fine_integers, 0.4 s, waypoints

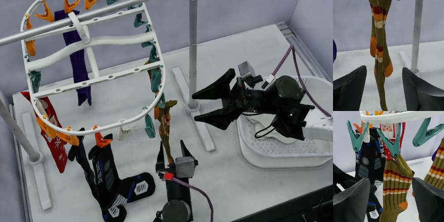R 303 52 356, 26 94 22, 96 -27 -1, 57. L 275 134 250, 93 -22 29, -23 -97 0, 49. Camera -130 296 1097, 51 -18 -84, -34 -94 0
30336,5231,35624,-12181,-9172,-15226,5699,27456,13433,25035,17536,-2089,23731,4894

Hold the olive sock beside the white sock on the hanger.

30347,5267,35656,-12292,-9113,-15256,5806,27484,13677,25238,17496,-2123,23789,4998
